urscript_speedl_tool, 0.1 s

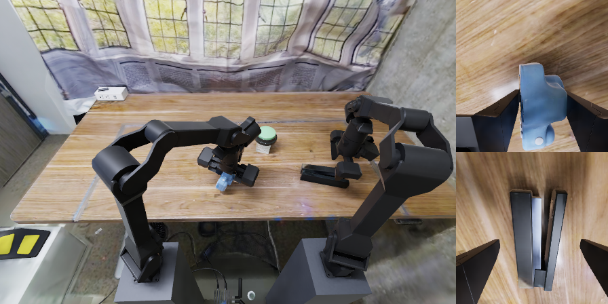R 361 560 461, -1 100 0, -20 0 -98, 86. L -5 573 435, -3 97 23, 91 12 -40, 42. Camera 629, 0 72 69, 100 0 0

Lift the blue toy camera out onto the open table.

speedl(in_tool([0.000, 0.000, 0.000, 0.00, 0.00, 0.00]), a=5) # right
rq_move(0) # right
speedl(in_tool([0.006, -0.002, 0.000, 0.00, 0.00, -0.02]), a=5) # left
rq_move(144) # left
